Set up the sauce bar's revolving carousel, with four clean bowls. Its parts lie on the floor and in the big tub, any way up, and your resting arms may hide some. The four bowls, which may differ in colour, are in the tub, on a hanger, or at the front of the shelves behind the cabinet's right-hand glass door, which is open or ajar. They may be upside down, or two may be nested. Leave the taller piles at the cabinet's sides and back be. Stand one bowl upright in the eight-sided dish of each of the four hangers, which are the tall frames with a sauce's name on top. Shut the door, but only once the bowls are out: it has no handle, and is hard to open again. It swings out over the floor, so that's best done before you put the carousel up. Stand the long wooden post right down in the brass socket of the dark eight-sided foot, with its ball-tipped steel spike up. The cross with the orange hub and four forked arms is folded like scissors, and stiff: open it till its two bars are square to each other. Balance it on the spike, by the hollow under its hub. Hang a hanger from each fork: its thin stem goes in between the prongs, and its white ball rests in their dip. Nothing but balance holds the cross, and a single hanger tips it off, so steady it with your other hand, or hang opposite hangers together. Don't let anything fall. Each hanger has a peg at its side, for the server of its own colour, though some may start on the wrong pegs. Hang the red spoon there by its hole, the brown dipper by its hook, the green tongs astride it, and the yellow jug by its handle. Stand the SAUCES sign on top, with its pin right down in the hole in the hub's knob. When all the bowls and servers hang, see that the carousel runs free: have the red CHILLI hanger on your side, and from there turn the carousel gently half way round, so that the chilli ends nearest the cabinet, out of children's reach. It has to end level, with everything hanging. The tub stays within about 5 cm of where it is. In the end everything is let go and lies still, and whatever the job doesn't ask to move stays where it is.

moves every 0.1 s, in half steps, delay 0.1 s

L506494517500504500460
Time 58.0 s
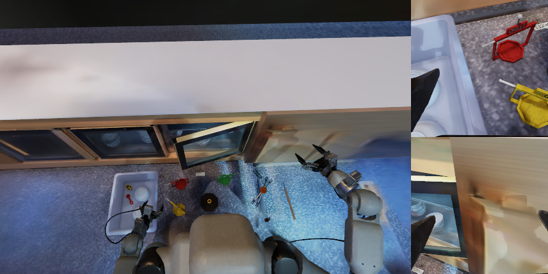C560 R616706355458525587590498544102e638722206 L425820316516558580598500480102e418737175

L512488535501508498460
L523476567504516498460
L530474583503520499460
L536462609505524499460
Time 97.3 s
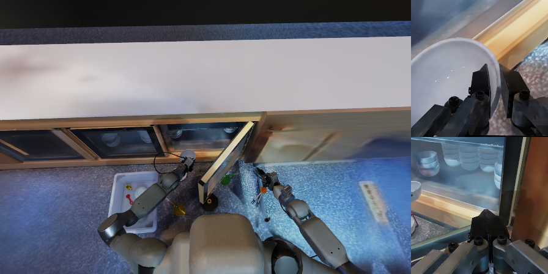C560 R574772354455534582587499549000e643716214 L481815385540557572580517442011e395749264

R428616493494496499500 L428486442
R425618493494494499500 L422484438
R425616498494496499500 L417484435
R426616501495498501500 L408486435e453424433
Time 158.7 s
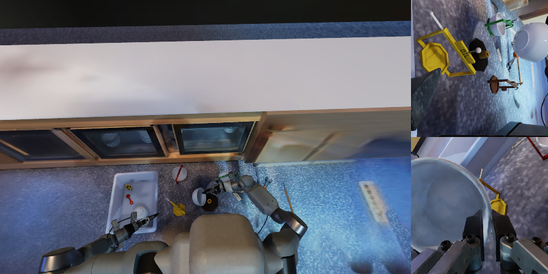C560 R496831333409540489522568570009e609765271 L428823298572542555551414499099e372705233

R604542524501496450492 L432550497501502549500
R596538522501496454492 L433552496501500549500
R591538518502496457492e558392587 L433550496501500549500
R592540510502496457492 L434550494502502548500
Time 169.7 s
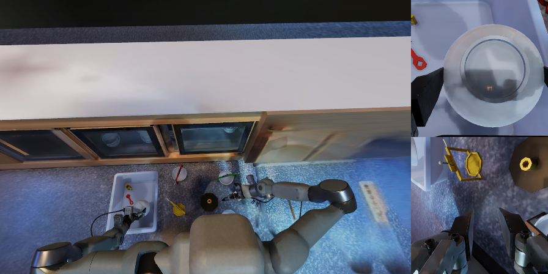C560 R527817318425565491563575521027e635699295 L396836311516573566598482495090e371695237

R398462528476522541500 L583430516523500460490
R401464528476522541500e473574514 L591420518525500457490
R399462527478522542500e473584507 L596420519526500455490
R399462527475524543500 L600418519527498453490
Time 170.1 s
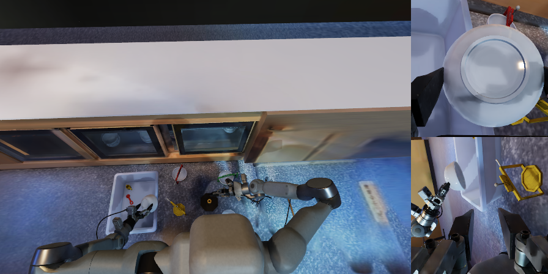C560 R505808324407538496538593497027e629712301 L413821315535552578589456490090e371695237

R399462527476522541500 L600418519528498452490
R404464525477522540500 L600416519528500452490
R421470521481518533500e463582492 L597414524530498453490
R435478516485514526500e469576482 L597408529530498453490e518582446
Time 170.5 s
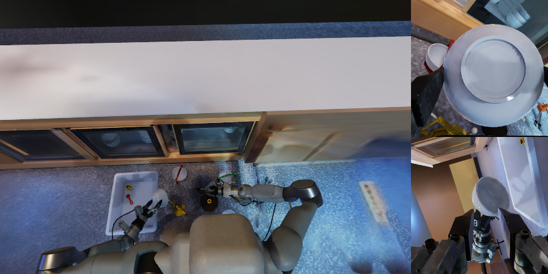C560 R485799328401509507507597476027e620727304 L433804319547521586569431479090e372705233

R455482518489512519500 L593412527529498454490e527590435
R467484513494508515500 L581416524528496456490
R487492511498506508500 L570432520523498465490
R496498507e501516487 L556440519519498472490
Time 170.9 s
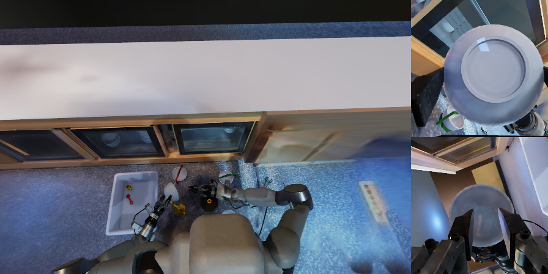C560 R476796330401497514493595469027e615737302 L452787323547490587546418466090e378722222

R501498505e506512485 L539454516515500479490e537560457
R503498506 L531464511512500484490e537552452
R504498505 L508482507505496491490
R502500504 L501494503
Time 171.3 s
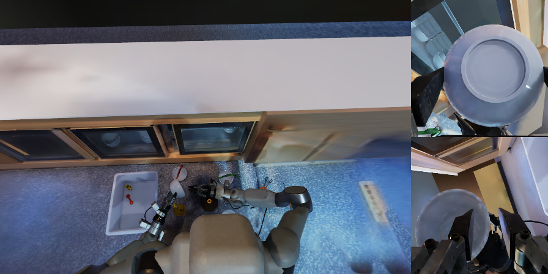C560 R475796331401497515492595469027e615739300 L459779325545476586534416458090e384733215

R502500504
R502500504
R502498504
R502498504
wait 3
R477494496499502502500
R458490489
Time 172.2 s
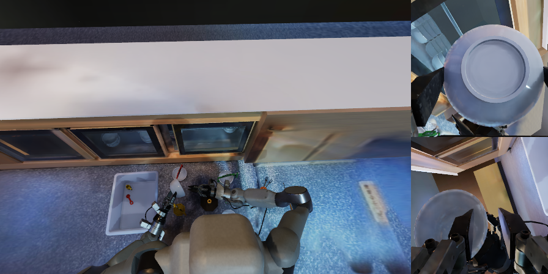C560 R475796331401497516492595469027e615740300 L459779326544475586534416458090e384733215

R453488482498502503500
R464490486e491528483
R470494487e496528479
R475490492
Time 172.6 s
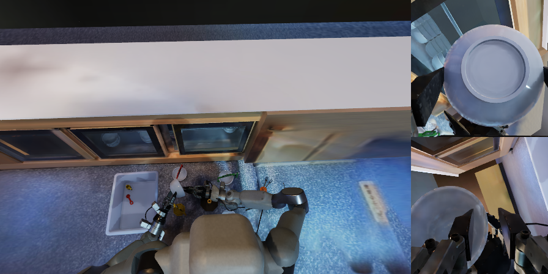C560 R467795329401496517491595469027e612743299 L459779326544475586534416458090e384733215

R481492493
R482494494
R484496495
R483494493e497518485
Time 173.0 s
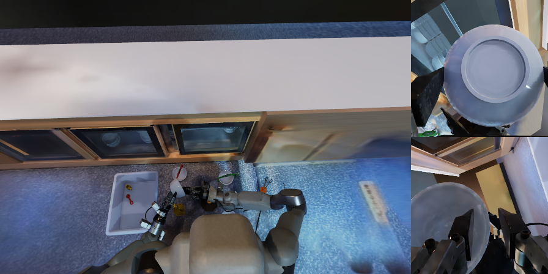C560 R464794328402496517490594469027e611746298 L459779326544475586534416458090e384733215

R483494493e498520483
R485494494
R489494496
R495496497
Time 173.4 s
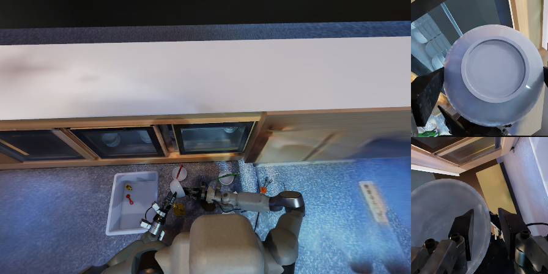C560 R461793327402496517490594468027e610748296 L459779326544475586534416458090e384733215

R497498498
hold
hold
R498500499498500499473
R498500499498500499473
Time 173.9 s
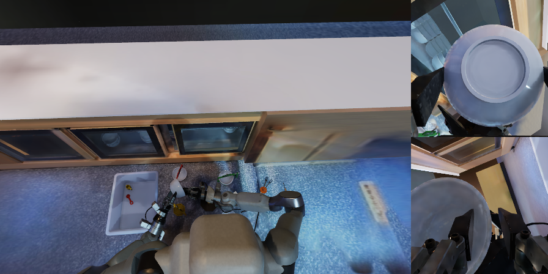C560 R461793327402496517490594468022e610748296 L459779326544475586534416458090e384733215

R498498499499500502484
R498502499500500500490
R498502499500500500490
R499502497500500500490
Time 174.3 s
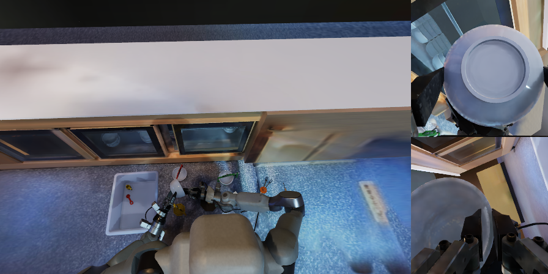C560 R461792327402495517490594468011e610748296 L459779326544475586534416458090e384733215

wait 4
L500500500502500501514
L500500500502500501510
L500500500500500500509
R500502500500500500491
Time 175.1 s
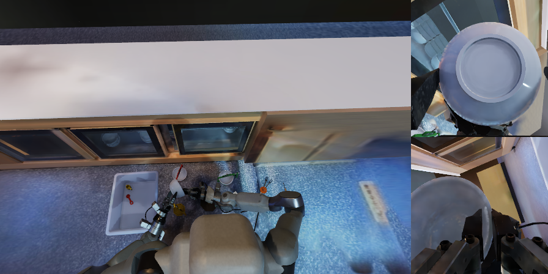C560 R461792327402495517490594468010e610749296 L460779325544474586534416457098e385734215

R501500503500500500491 L497504501
R502498501500500500491
R502498501
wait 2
L487506486
L478508473
R503510506506498494491 L466518459
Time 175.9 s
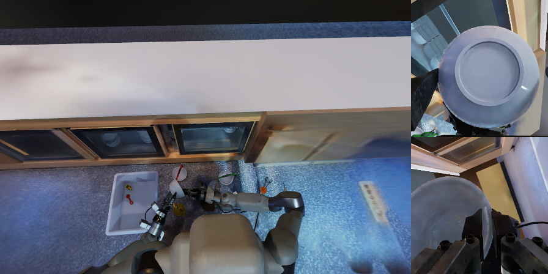C560 R461793326402495517490594468010e610749296 L458778324544474586533416457100e384733214

R506520510513496489491 L458522452496500502500e506478457
R510532511522494483491e504492505 L451538469486496508500e504470458
R512542512528492477491e506490506 L442544489479492508500
R515550518532490473491 L435552508471492511500
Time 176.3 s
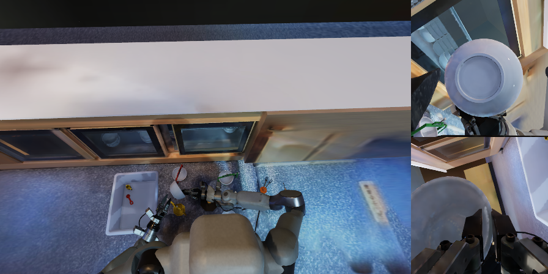C560 R462799326401505513502598478010e610747298 L450783318543479588536415462100e384727209

R516552521536488470491 L430560521467490513500
R518556517537486468491 L420568530460488516500e475442515
R517558515536486470491 L411578534453486517500e475436523
R514558515538486471491e493492512 L403578536452484518500
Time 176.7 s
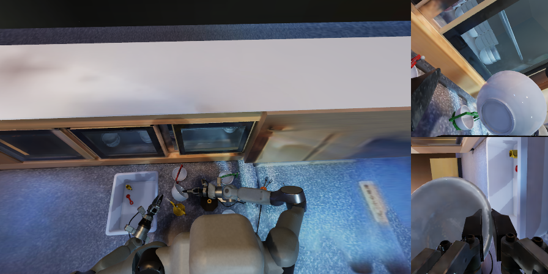C560 R466812329403525507525597505010e610743301 L434796323536508593547412489100e378716213

R513558514537486468491e492496509 L405578535452486518500
R512554516536488470491 L408578534452488518500
R510552515538486471491 L408578534452488518500e485458558
R510556511536484470491 L411574534455488518500e492482533
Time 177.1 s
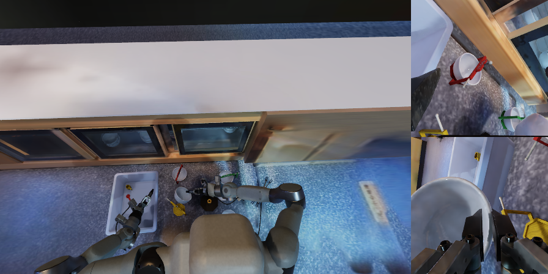C560 R471826333411545508545583534009e609741304 L414813331522544587557422525100e373704225

R512556512537486468491 L406570533459486518500
R513556514537486468491e480502511 L408562539462486517500
R511556509536484470491e477510507 L411560538463486516500
R509556508533486471491 L412560539463486516500
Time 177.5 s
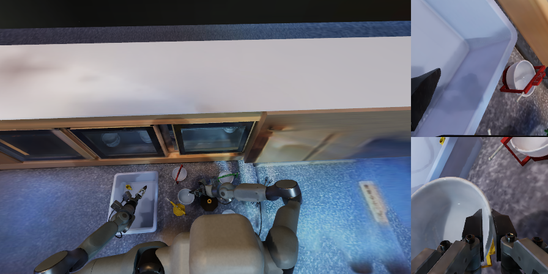C560 R475839336423563514557557559009e604739308 L396829336508572569562442553100e373707228

R512560507534488469491 L411560541465486517500
R509550508531488474491 L411558545465486517500
R506542506527488478491 L409560542463484516500
R505530507519492483491 L410558543464484514500
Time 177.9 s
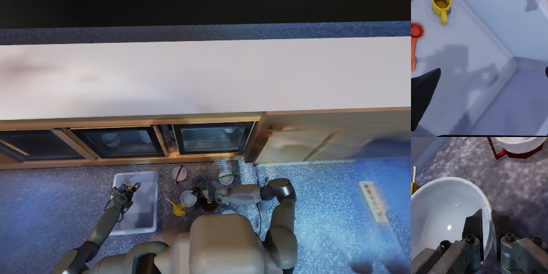C560 R478851338436573524561529574009e599741310 L380842343494589546562467572100e379727232

R502520504513494489491e486514496 L412560539464486514500
R499510502507496495491e497512494 L424552532470488512500
R497504498 L435542524475488511500
R496498500 L451532513481490509500
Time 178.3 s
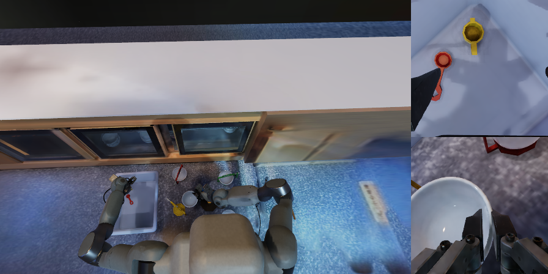C560 R479855339440575528560518578009e596743311 L365853350482596523557491581100e387744249

R495496501 L463526508484492507500
R495496501 L478516499491496504500
R496498500 L490508497
R496498500 L495504493
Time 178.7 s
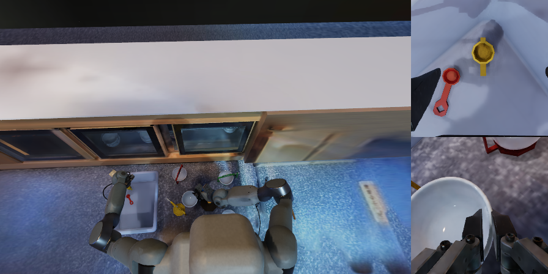C560 R479855339440575528560518578009e596743310 L359857352478596515554500584100e392748259

L497504494
L499504495
L499504495
L499504495
L500504493
L500504493
L499504495
L499504495
L499504495
L500504496
L500502496
L500502496
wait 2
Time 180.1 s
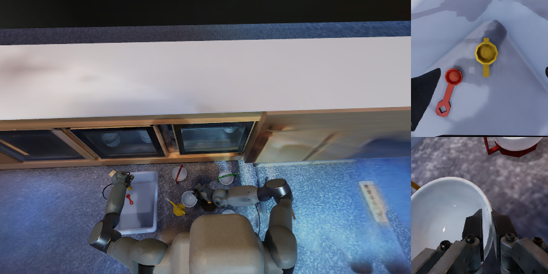C560 R479854339440575528559518578009e595743310 L359857352478596514554500584100e392748260

R478520506496500502491
R456540511493498508491
R454546515493498508491
R465538493
R461526468499502502491
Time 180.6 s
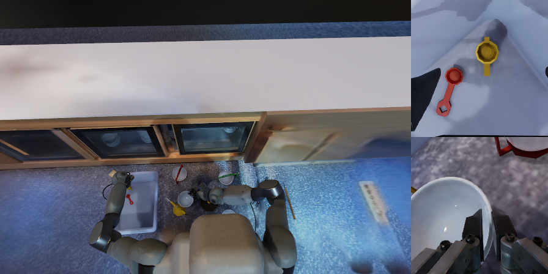C560 R470861340437574524557524578009e588748310 L359858351478597514554500584100e392748259

R468514463e488532477
R476508463e495530476
R480506467
R476502463
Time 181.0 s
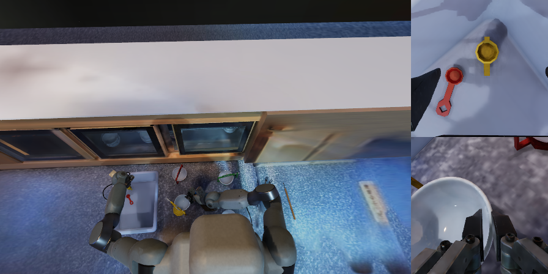C560 R465864334436573524557524578009e584753307 L359858351478597514554500584100e392748259

R475500467
R482502476
R485504475e497518482
R487504479e499518481
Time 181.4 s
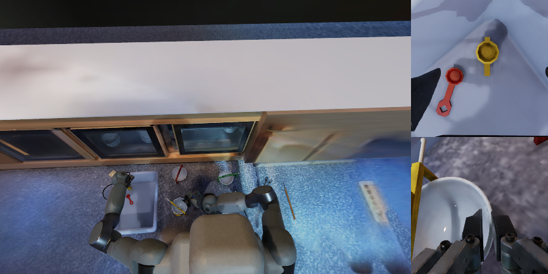C560 R460864328436573524557525578009e582756305 L359858351478597514554500584100e392748259

R491504483
R493500492
R496506495
R498512496
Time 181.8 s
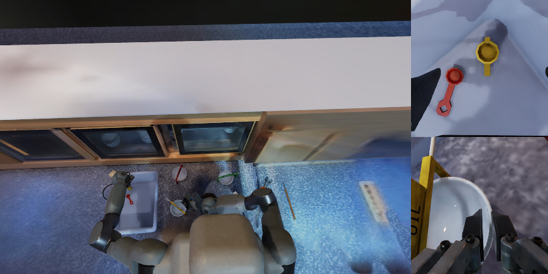C560 R459865325436573524557525578009e581758303 L359858351478597514554500584100e392748259

R499514497
R501510498e502512485
R501506498e504510486
R501502498
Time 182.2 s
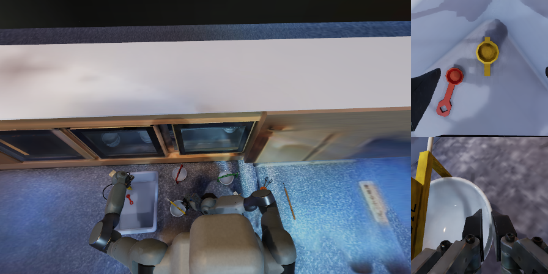C560 R458867325436573524557525578009e580759301 L359858351478597514554500584100e392748259

R504502500
R504502500
R504502500
hold
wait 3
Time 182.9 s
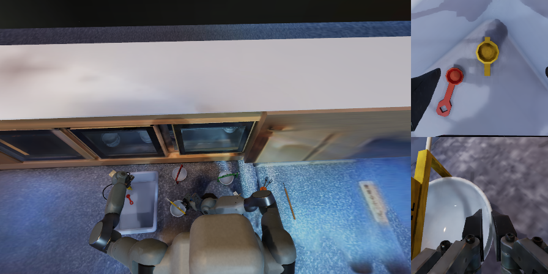C560 R458867325436573524557525578009e581760300 L359858351478597514554500584100e392748259

R500500500500500500514 L500500500500500500460
R500500500500500500514 L500500500500500500460
R500500500500500500512 L500500500500500500460
L500500500500500500477
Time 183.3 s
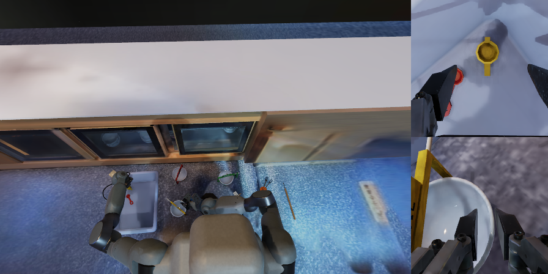C560 R458867325436573524557525578020e581760300 L359858351478597514554500584065e392748259

L500500500500500500489
hold
hold
hold
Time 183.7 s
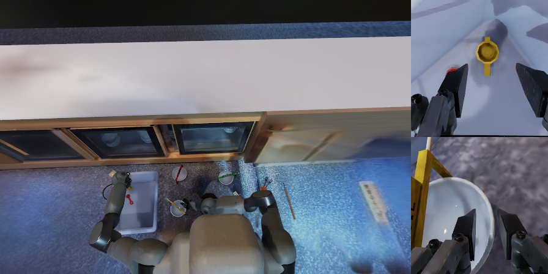C560 R458867325436573524557525578022e581760301 L359858351478597514554500584049e392748260

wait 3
R504482500 L497512501
R512464500 L495524501
R520438505 L497532501
R525424505 L497530501
R548408505e581468496 L496528502498502499500e506496522
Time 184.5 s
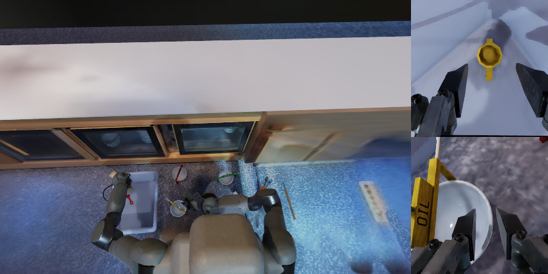C560 R462859325436573524558525578022e588756302 L358862351478596514554500584049e394749261

R570400504e601460485 L495528501e505494524
R573406506 L492524502
R561412503 L495524501
R543434502 L497522505
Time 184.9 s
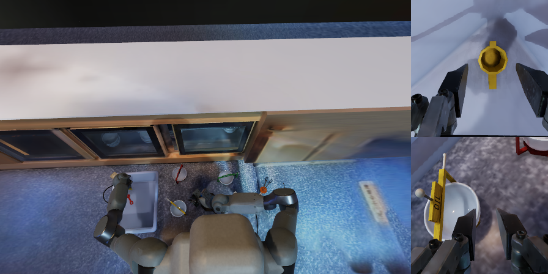C560 R474844325436573524558525578022e604749300 L357867351478597514555501583049e395749265

R530454504 L497522505
R513476501e519494488 L495520504
R505492503e508504491 L496518502
L498516503
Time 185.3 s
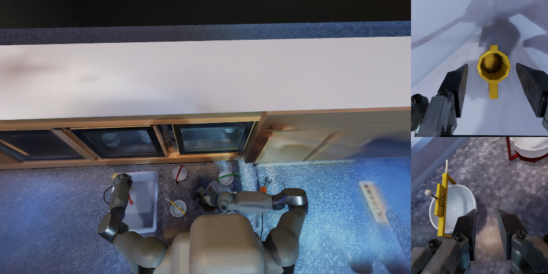C560 R481834326436573524557525578022e613744299 L356871352478597514555501583049e398750269

L498516503e506496522
L500510504e503494515
L496502502
hold
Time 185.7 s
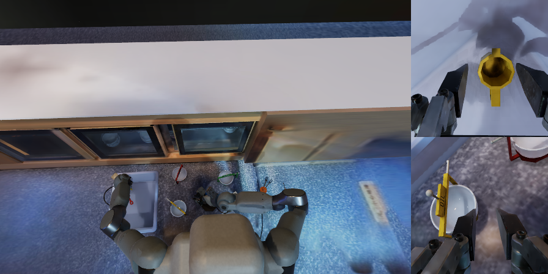C560 R481834326436573524557525578022e613744298 L355874352478597513555501584049e399750272

L502500504
L502500504
L502500504
L503502502
hold
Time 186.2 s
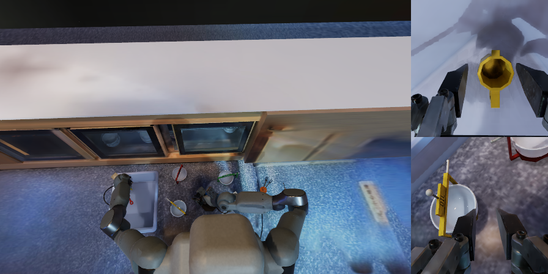C560 R481834326436573524557525578022e613744298 L355874352478597513555501584049e399750272

hold
hold
hold
L502500501500500500460
L502500501500500500460
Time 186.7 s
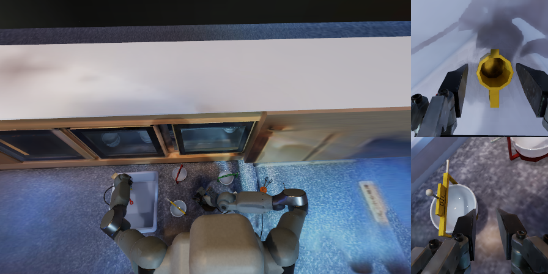C560 R481834326436573524557525578022e613744298 L355874352478597513555501584043e399750272

L500500500500500500462
L500498500500500500469
L500498500500500500469
L500500500502500501469
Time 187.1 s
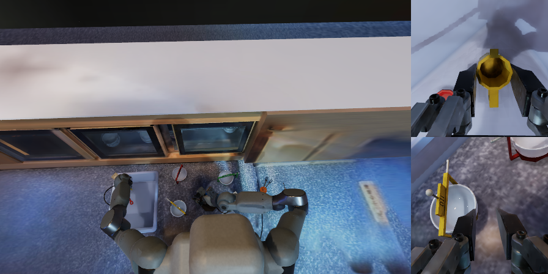C560 R481834326436573524557525578022e613744298 L355874353478597513555501583031e399750272

hold
hold
hold
hold
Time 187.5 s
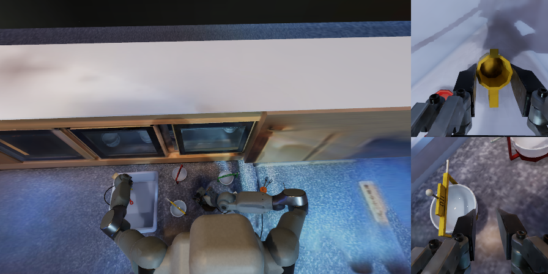C560 R481834326436573524557525578022e613744298 L356874353478596514555501583031e399750271

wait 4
L500480500
L500462500
L509448505498508499490
L525446505497514498490
L550450506495526497490
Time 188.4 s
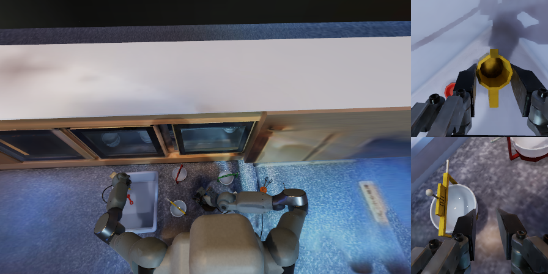C560 R481834326436573524557525578022e613744298 L356867351478597513557502582031e394747267

L566456502492538498490
L578460497489544498490
L582458495489546498490e468454495
L575458498489544498490e470450503
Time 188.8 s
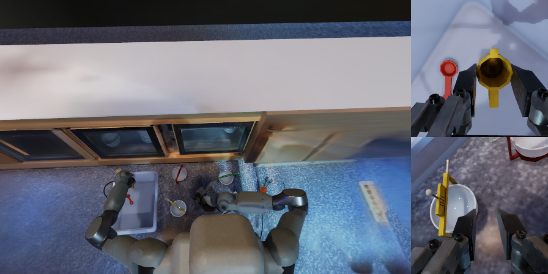C560 R481834326436573524557525578022e613744298 L368858351483598511576506565031e388741263

L566460499489542498490
L560466500492536498490
L549468499493532500490
L546470497493530500490
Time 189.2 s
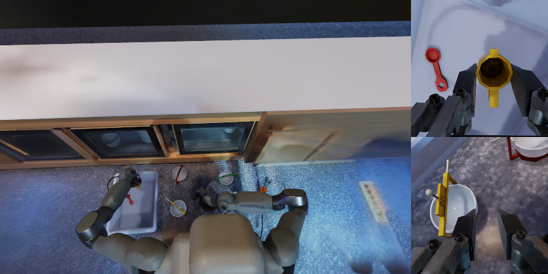C560 R481834326436573524557525578022e613744298 L381850349487599509590508542031e383729266

L548470498491530499490
L545468498491530499490e497422554
L545464498493532500490
L548462498492534502490
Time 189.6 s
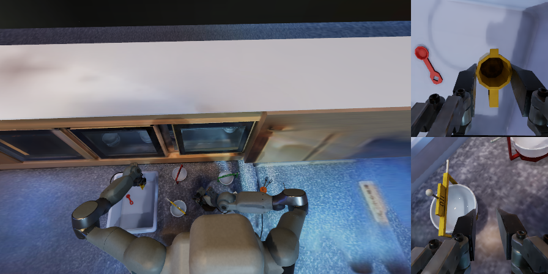C560 R481834326436573524557525578022e613744298 L391845348490599505597508522031e381715275

L558462497491536499490
L566458499489542498490
L563454495488544500490e545400582
L570446495487550502490
